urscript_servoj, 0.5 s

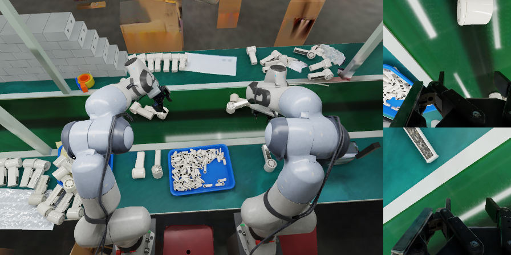R joints -10 14 -2 -120 -2 127 24, 531 -402 136, -14 -1 -99, 55 83 -8, 59. L joints 7 29 -17 -98 -19 123 116, 638 113 154, -9 -40 -91, 92 -38 7, 78. Camera -134 19 1192, 52 -3 -86, -6 -100 -1
servoj([-0.1679, 0.2433, -0.0299, -2.0900, -0.0384, 2.2129, 0.4216]) # right
rq_move(85) # right
servoj([0.1265, 0.5122, -0.3026, -1.7081, -0.3323, 2.1381, 2.0215]) # left
rq_move(28) # left

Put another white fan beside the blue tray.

servoj([0.0120, 0.5709, -0.1200, -1.6548, -0.0282, 2.2979, 1.2335]) # right
rq_move(63) # right
servoj([-0.1475, 0.6244, -0.0414, -1.6203, 0.1902, 2.3215, 1.7126]) # left
rq_move(29) # left
